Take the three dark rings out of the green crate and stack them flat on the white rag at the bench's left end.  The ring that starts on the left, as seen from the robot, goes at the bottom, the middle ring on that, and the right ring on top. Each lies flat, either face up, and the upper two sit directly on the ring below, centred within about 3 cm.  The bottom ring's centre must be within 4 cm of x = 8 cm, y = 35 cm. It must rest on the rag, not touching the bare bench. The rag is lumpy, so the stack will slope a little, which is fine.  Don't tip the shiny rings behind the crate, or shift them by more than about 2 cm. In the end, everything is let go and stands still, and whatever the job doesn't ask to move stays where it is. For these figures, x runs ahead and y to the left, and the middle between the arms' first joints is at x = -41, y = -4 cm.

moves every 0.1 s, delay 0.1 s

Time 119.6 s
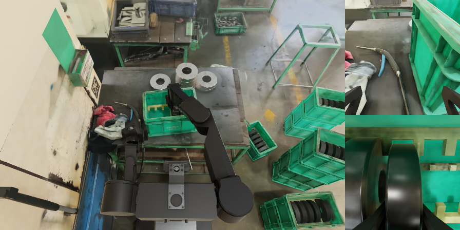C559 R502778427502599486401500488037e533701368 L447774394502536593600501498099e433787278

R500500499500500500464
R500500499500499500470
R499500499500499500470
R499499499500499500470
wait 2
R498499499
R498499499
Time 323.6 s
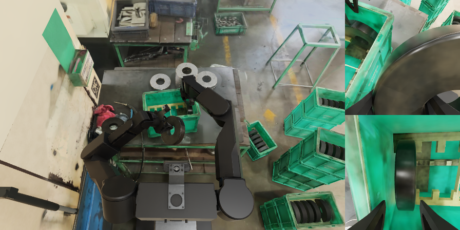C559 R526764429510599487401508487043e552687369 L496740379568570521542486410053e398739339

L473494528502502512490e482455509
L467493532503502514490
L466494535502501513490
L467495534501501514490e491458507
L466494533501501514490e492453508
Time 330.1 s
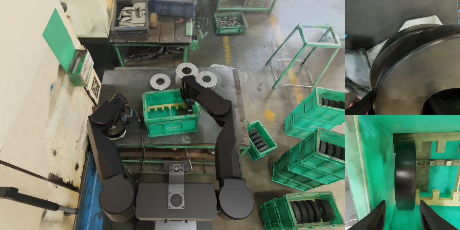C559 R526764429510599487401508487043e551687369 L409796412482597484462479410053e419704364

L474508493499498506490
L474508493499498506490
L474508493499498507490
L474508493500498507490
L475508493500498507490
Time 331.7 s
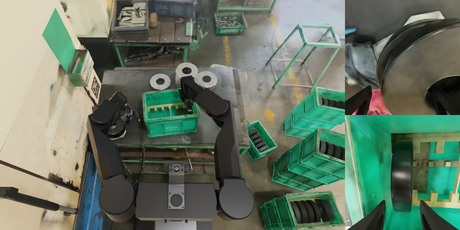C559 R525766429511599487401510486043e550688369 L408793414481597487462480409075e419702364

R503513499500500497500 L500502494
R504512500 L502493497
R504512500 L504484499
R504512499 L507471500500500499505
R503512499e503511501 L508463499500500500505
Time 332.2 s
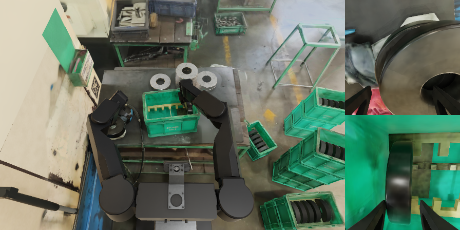C559 R525771428514598487402512487043e548692370 L409790414480597485463478410077e418700364

R503508500e504509501 L505477497
R499508498 L510480494
R502506499 L514477488
R503505501 L514471491
R502506500 L514471494502501497500
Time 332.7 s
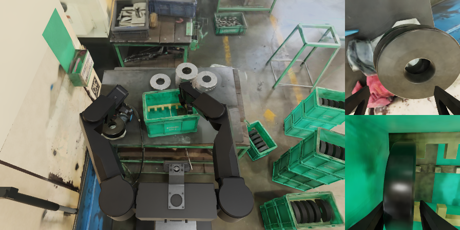C559 R525775428516598488402514486043e549695370 L413776411478596484464476410080e414692362

R503506500 L514477491e492479493
R503506499 L508481491e497477495
R503505499 L497483496500502503500
R503504499500501500495 L499489494499500501505
R503504499500501501495 L501494492499501501505
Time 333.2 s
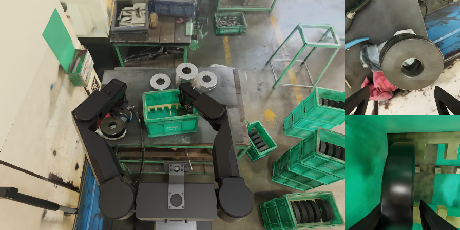C559 R525776428516598488402514486042e548696370 L419765408482597486463480409081e410682359

R503504499 L502493494
R502504498 L499492496e504484498
R502504498 L500493495e506483499
R502504498 L496495496500501503500
R501503498499500503500 L501497496
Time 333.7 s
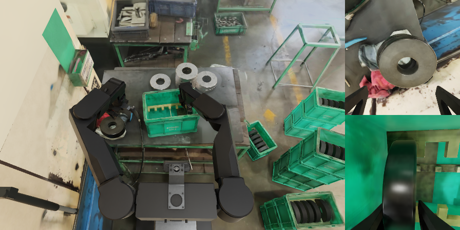C559 R525776428515598489402514487039e548696370 L419762406482597485463479409084e411677358

R500503498499500504500 L503497494
R500502498498500503500 L502496497
R500502497498499503500 L501497499
R500501499499500504500
R501501499499501505495 L500501498e505496501
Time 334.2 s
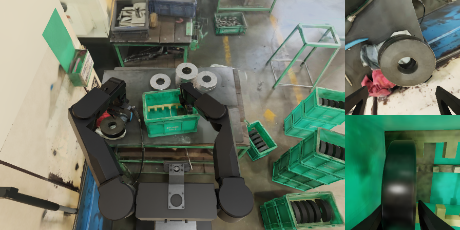C559 R525777428511599488401509486038e550697370 L421760406481597486463480409084e411676358

R501501498499501504495 L500501497e505496501
R501501498499500503464 L499499497
R501501498499500502466 L502500499
R500501498499500501469
R500501498499500501469 L501501500
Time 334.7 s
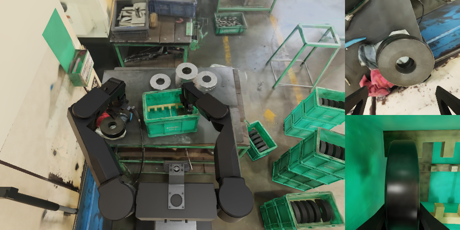C559 R525777428507599487401506487032e552697370 L420760405481597485463479409084e411675358

R500501498499500501469 L501501500
R500501498
R500501498
R500501498
R500501498
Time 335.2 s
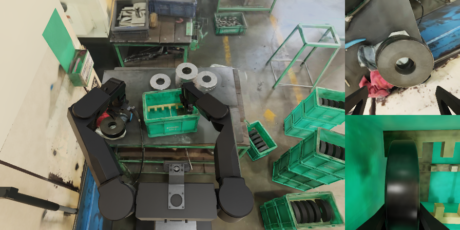C559 R525777428507599487401506486032e552697370 L420761405481597485463479410084e411675358

R500501498
R500501498
R500501498
R500501498
R500501498
R500501498
R500501498
R500501498
R500501498
R499501498e505504500
R498501498499499502490e512511500
R498500500500500503490e517518499
R499500500500500503490e515516499
R499500500499501503490e508508499
hold
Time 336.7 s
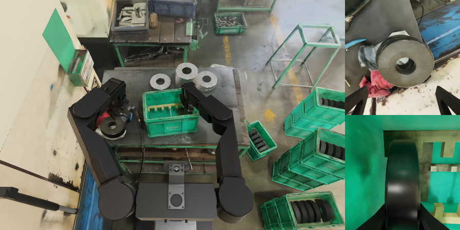C559 R525777428507599488401505486032e557702370 L420761405481597485463479410084e412675358

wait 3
R499496502500500502490e501499500
R498489505502500501490e501495500
R499485507e501493500
R499485507e501493500
R499486508503501501490
R499486508503501501490
R499486507
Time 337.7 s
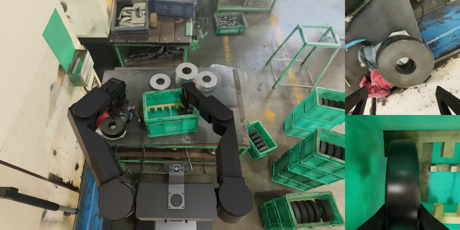C559 R525777428506599488401505486032e557702370 L420761405481597485463479410084e412675358

R499486507
R499486507
R499489505
R499489505
R498490505
R498490505
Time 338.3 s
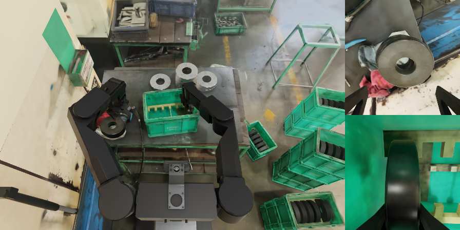C559 R525777428506599488401504486032e557703369 L420761405481597485463479410084e412675358

R498490505
R498490505
R498491505
R498491505
R498491505
R499491504
R500491504
R500491505
R498492504
R499491505
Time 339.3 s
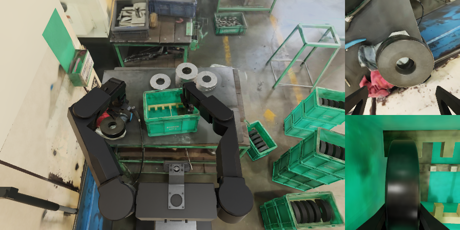C559 R526777428506599488401504487032e558703369 L420761405481597485463479410084e412675358

R499491504
R499491505
R499492505
R500489505e500495500
R502484504500499499490e501495500
R502482505e500495500
R501482505e499492500
R501482506
R500482507
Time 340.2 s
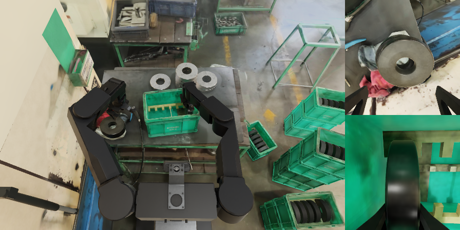C559 R526777428506599487401504486031e558704369 L420761405481597485463479410084e412675358

R500482507
R501482507
R501482507
R501482507
R501482507
R502482507
R501482507
R501482507
R501482507
R501482507
R501482507
R501483507502500498490e498491501
R501483507502500497490e497494500
R502484507502500497490e498495500
R500484507e497492501
R500484508
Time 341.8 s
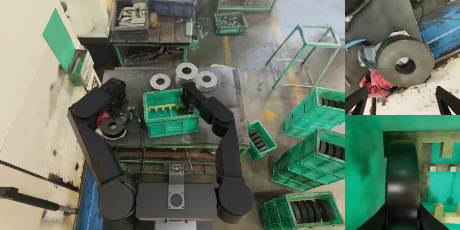C559 R526777428507599486401505486031e559705369 L420761405481597485463479410084e412675358

R500484507
R500484507
R500484507
R500484508
R500484508
R500484508
R501484507
R501484507
R500484507
R501484507
R501484507
R501484507
R500484507503500498490e497491501
R500484507504500496490e497493501
R500484507504500496490e498494501
R500484508504499496490e497492501
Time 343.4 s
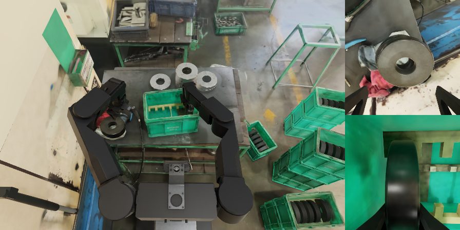C559 R526777428507599486401505487032e559706369 L420761405481597485463479410084e412675358

R500485508504499497490
R500485508504499497490
R500485508504499497490
R500485508504499497490
R500485508504499497490
R500485508504499497490
R500484508504499497490
R500485508504499497490
R500485508504499497490
R500485508504499497490
R500485508504499497490
R500485508504499497490
R500485508504499497490
R501492505502499498490e497493501
R502505501500499500490e498499500
R502512498499499501490e499502500
R502510497e499502500
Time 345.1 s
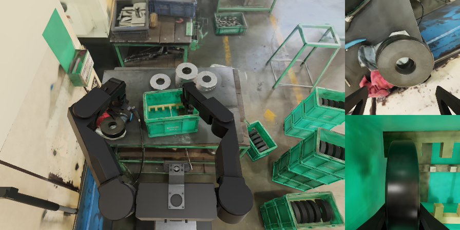C559 R526777428506599486401504488032e559706369 L420761405481597485463479410084e412675358

R503510496
R503510496499498498490
R503510496
R502510496499498498490
R502510496
R502510496
R502510496
R502510496499498498490
R503510496
R503510496
R502510496499498498490
R501510495499498498490
R501510496499498498490
R501510496499498498490
R502510496499498498490
R503510496
R502510496
R502510496499498498490
R502510496499498498490
R502510496499498498490
R502510496499498498490
R503510496499498498490
R503510496499498498490
R502510496499498498490
R501510496499498498490
R502510496499498498490
R502510496499498498490
R503510496
R502510496
R502510496499498498490
R502510496499498498490
R502510496499498498490
R502510496499498498490
R502510496499499496514
R502510496499499495507
R501509497500499494506
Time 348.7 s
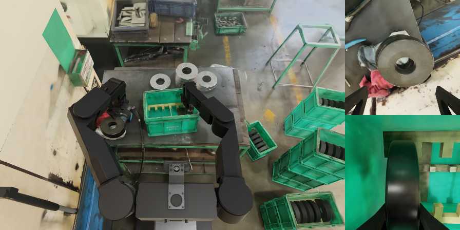C559 R525777428505599486401503489034e559705369 L420761405481597485463479410084e412675358

R503507498500500493500
R503503500500500494500e486489501
R502500502500499495500e485486501
R503500501500499495500
R504503501501499495500
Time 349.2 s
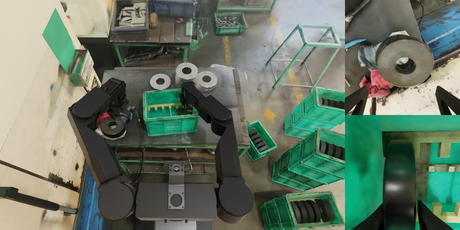C559 R524775429506599486401504490037e556702370 L420761405481597485463479410084e412675358

R500500500500500500500
R500500500500500500500
R502510496
R506520493498499495500
R509529489496499495500
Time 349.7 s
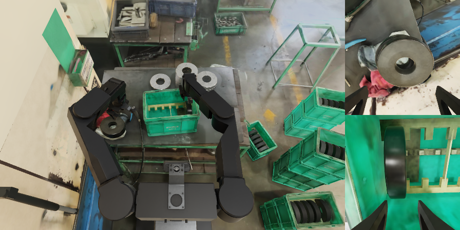C559 R522762434500600492400499491038e557696370 L420761405481597485463479410084e412675358

R508531488495499495500
R507531488496499495500
R510534487495499494500
R509531487494498493500
R507529487494498493500
R507524489495499494500
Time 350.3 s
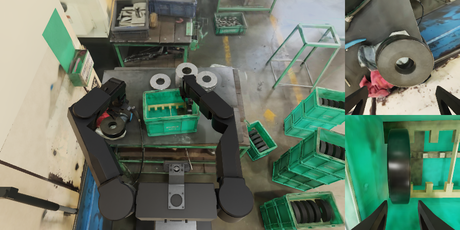C559 R524766432503599490400502491038e556697370 L420761405481597485463479410084e412675358

R505522490496499494500e488503500
R505523490496499494500e486502500
R506517494498498493500
R505513496498499495500
R505513495497499496500
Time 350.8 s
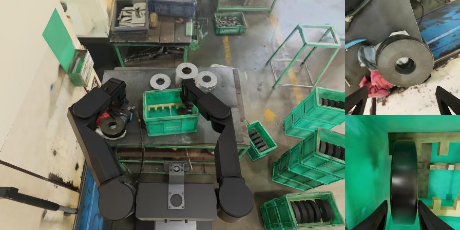C559 R525771429509598485401507489038e554698370 L420761405481597485463479410084e412675358

R504512495498499496500
R503511495499500497500e492501500
R502511495499500497500e492501500
R506509497499499495500
R504508497499499496500
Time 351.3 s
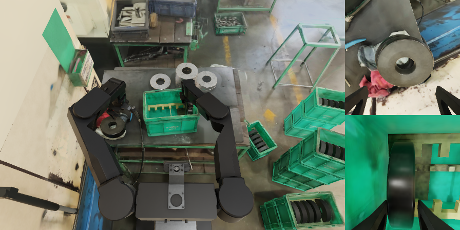C559 R525773428509598484401507489038e552697370 L420761405481597485463479410084e412675358

R503509497499499497500
R502508497
R502505498
R502503499
R502503499
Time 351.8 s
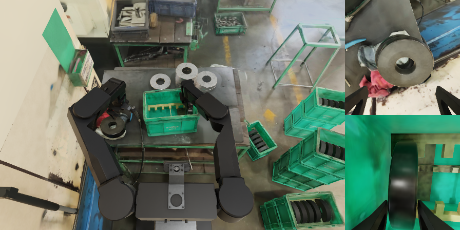C559 R526773428512598484401510487037e551697370 L420761405481597485463479410084e412675358

R502503500
R502503500
R502502500
R502502499
R501503499
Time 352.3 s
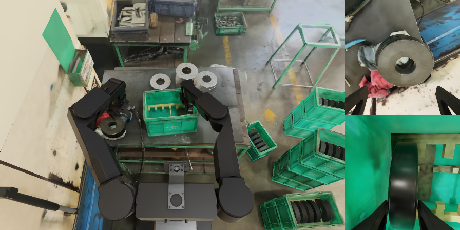C559 R526773428512598484401510487037e551697370 L420761405481597485463479410084e412675358

R501502499
R501502499
R501502499
R500502499
R499504499501501500500
R497505499
R496507498501500500500
R495508498502500501500
R496507497
R495506496500499503500e500496500
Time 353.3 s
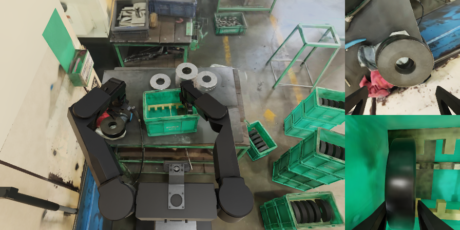C559 R526774429512598487401511491037e550698370 L420761405481597485463479410084e412675358

R495505495499499505495e502496500
R500500500500500500495
R500500500
R498501499
hold
